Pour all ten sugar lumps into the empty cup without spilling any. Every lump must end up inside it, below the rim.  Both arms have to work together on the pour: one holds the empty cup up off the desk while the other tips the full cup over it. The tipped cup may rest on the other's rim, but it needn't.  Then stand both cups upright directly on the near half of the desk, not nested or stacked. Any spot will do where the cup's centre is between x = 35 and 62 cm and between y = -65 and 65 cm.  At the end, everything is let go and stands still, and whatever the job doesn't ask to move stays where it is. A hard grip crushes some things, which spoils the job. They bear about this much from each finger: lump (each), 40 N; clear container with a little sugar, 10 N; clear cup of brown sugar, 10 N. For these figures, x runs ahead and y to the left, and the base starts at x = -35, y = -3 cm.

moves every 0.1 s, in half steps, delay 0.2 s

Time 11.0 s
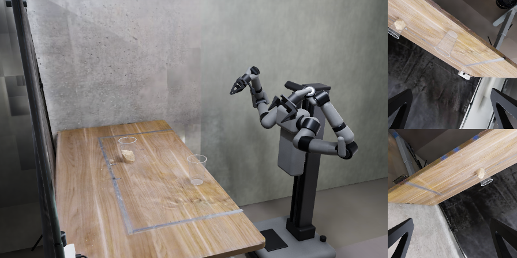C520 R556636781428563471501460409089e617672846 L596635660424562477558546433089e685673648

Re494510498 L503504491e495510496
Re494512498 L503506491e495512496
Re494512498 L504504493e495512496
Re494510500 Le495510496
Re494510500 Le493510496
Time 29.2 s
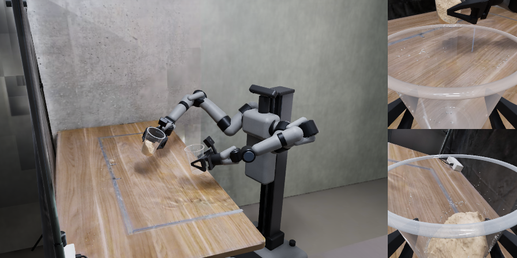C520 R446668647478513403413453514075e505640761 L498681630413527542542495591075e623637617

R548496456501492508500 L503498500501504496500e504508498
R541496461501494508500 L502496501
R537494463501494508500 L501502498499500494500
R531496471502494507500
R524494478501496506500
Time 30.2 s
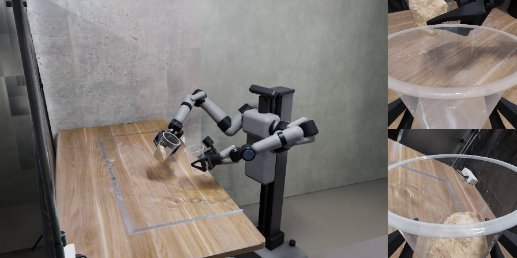C520 R463668631485514402417445505075e505637753 L499681629415531543543494590075e624637617

R508494489500498503500 L499498494500500500500
R507494490 L501504496
R504492495
R498492499
R497492500
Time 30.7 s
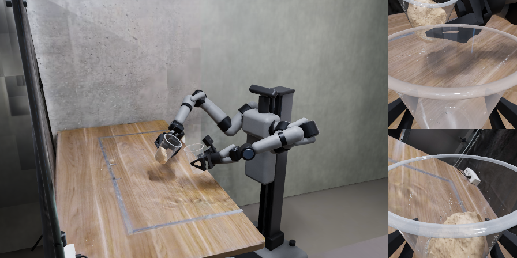C520 R464670629487515402417444503075e505637751 L498680629415530543543494590075e624638617

R497492500
R497492500
R498492499
R498492499 L500496503
R498492499
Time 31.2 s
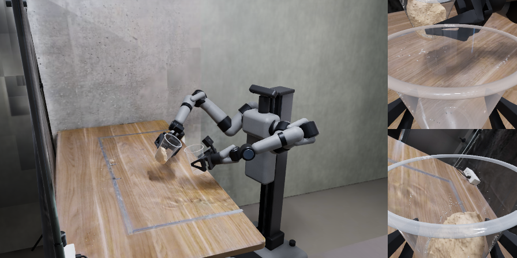C520 R464669629486515402417444503075e505637751 L498681629415531543543493590075e624638617

R498494499
hold
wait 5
R504494501502500511500 L503498500498500496500
R507488500505500521500 L504496498499500492500
R510484500506500529500 L504496498499500492500
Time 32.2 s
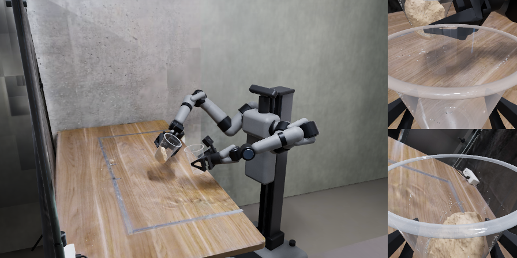C520 R464668629486514402418443504075e505637751 L499681629415532543543493590075e624638617

R511486498506500532500 L504494498500500490500
R512488501506500532500e500502510 L505498496501498488500
R514486501506500532500e498508516 L506496495500498490500
R513482502503500532500 L505496496500498490500
R508488506507502535500 L505498496500498490500
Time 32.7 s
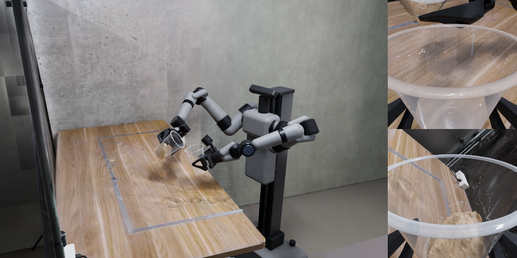C520 R468663628482514403439421500075e506633751 L500680629418539543543491590075e624635618

R513480502507500538500 L502498497499498492500e500498500
R516476499506500539500e498510516 L502498497499498492500e500502500
R517484500506500539500e494524518 L502494497
R518492503505500534500 L502500494502498494500
R506500505506504532500 L501498496
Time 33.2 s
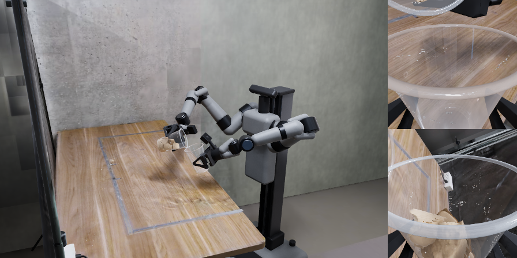C520 R471657628478511403467406496075e507632753 L501680630421545542543491590075e624634619

R517492500506500532500e497510510 L501498496
R516486499505500531500e495520514
R510492503505500524500
R501504506506502519500
R509504502505500516500e496518509
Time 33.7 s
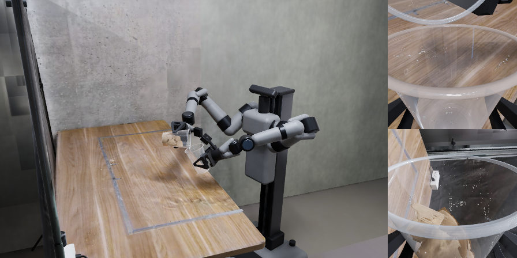C520 R475654627475508404496400493075e507635755 L501680629422546542542489590075e624634619

R509496502504500518500e494524511
R506494502503502517500
R496504505505504516500
R509500502504500518500 Le502510497
R510496500506500519500e498510506 Le502512497
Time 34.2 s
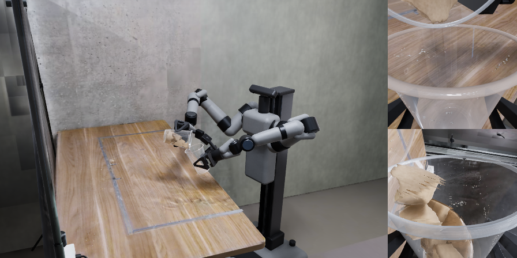C520 R477652627473506404513401490075e507637756 L501680629422546542542489590075e624634619

R509494502504500518500e497514508 L499496502
R508498503504500515500
R499506504503504512500
R504508501505502514500
R507504500505500514500
